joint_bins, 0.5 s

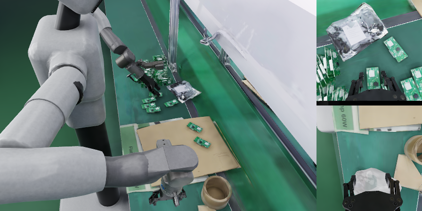R joints 60 106 -81 -113 13 2 67, 232 -423 142, 0 20 -98, 100 0 0, 72. L joints -26 76 76 -126 -82 9 41, 338 237 30, 62 -13 -78, -21 -98 -1, 43. Camera 131 -784 869, 15 73 -67, 98 -20 0

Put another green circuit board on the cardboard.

128 128 128 128 128 128 128 255 130 124 130 134 132 125 126 147
